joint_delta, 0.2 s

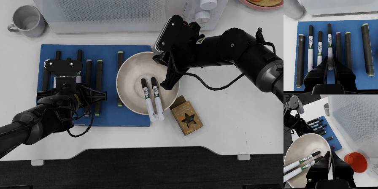R joints 23 99 -62 47 36 -72, 339 -55 147, 22 59 -78, 89 -45 -9, 6. L joints -40 102 -39 54 19 -85, 290 153 45, 43 0 -90, -3 -100 -1, 13. Camera 84 -9 856, 23 0 -97, -2 -100 0

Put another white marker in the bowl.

R500500500500500500494 L505462490394529614487
